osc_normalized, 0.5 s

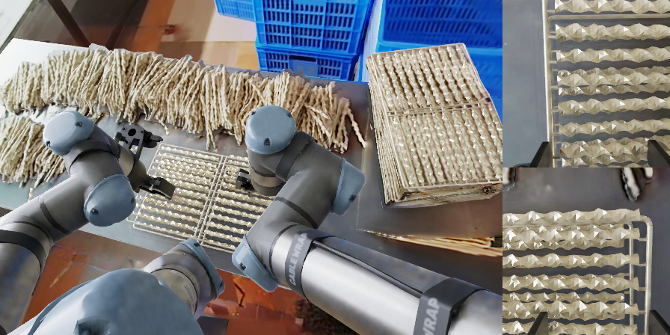R 330 97 50, 1 7 -100, -6 -100 -7, 88. L 294 379 49, 7 -7 -100, -6 -100 7, 88. Camera 73 0 757, 41 20 -89, 22 -97 -11

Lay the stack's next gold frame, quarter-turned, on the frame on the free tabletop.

[-0.002, 0.008, -0.115, 0.000, 0.000, 0.000, -0.99, -0.008, 0.015, -0.114, -0.002, 0.009, 0.014, -1.00]
